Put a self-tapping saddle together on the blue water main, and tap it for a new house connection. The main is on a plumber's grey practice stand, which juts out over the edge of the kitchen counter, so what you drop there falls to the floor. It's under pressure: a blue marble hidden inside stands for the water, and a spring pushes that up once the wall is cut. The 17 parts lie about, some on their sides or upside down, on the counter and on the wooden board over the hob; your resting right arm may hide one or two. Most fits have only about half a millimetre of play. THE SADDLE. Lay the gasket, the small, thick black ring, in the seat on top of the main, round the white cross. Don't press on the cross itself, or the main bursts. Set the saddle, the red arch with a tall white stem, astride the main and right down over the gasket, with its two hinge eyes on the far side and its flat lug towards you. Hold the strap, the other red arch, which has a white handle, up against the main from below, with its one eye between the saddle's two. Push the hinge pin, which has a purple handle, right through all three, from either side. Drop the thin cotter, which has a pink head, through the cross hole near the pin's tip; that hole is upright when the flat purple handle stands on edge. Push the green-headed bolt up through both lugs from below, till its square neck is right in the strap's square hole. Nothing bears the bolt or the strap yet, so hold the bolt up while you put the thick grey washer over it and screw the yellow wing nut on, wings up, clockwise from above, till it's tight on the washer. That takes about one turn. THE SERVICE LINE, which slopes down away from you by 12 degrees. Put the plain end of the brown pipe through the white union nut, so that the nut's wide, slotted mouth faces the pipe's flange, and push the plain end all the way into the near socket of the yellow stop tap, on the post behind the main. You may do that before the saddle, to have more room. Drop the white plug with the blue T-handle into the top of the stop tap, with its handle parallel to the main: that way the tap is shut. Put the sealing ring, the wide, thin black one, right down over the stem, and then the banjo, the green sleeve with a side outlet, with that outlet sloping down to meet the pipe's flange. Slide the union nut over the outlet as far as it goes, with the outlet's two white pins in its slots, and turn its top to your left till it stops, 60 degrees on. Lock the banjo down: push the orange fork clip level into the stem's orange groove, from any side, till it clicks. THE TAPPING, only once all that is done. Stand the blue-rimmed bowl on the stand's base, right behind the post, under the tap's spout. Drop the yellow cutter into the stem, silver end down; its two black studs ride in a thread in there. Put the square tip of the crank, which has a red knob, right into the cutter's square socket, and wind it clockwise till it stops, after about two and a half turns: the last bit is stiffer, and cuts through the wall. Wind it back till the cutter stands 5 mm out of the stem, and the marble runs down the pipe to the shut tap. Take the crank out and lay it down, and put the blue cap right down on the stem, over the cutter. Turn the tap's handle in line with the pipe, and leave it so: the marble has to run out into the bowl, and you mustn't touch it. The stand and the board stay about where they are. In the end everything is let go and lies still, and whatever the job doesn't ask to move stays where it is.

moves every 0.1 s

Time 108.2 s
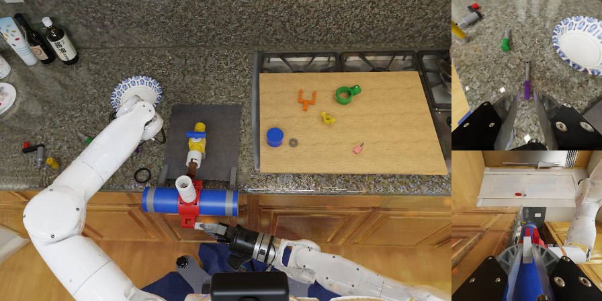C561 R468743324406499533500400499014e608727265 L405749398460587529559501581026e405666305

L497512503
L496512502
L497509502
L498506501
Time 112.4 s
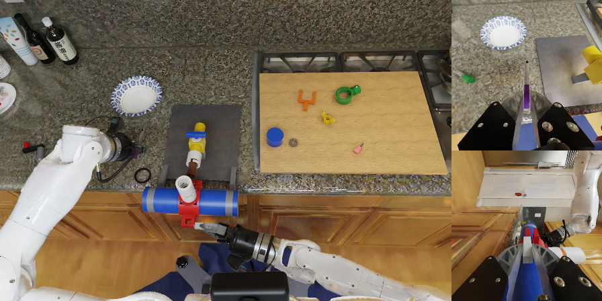C561 R468743324406499533500400499014e608727265 L417733385510586550598500480009e385666271

L502498485499518501491
L505498486499517500491
L506495488500517500491
L508493489500518500491e504486495
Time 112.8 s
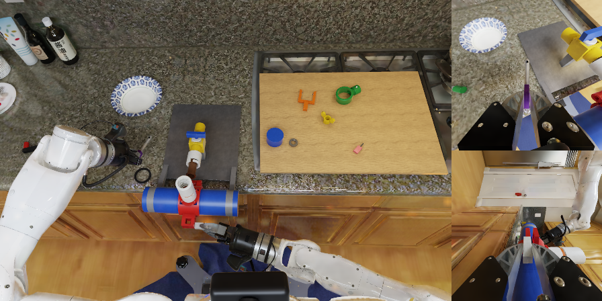C561 R468743324406499533500400499014e608727265 L420732379523587544589500455009e385662268

L508494490500518499491e507478498
L504496490500518501491
L503498489500517501491
L506495490501518500491
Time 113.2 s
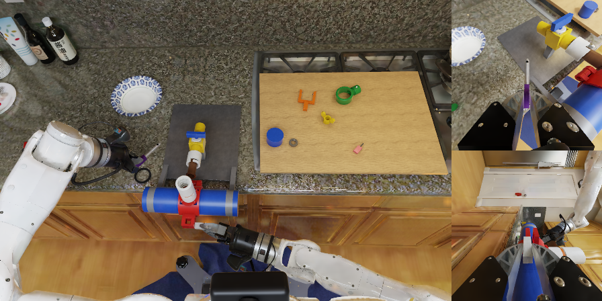C561 R468743324406499533500400499014e608727265 L424731374534587536573500432009e388655268

L507496490501518500491
L506498490501518500491e507488507
L506499490500518500491e507490509
L505500490500518501491
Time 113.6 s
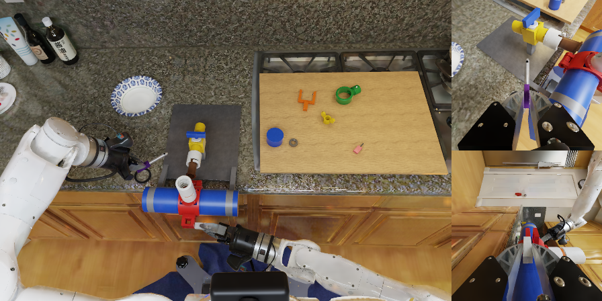C561 R468743324406499533500400499014e608727265 L427731368542587525552499415009e390651271

L507499491501518500491
L508497492501518500491
L508499492501518500491
L508499492501518500491
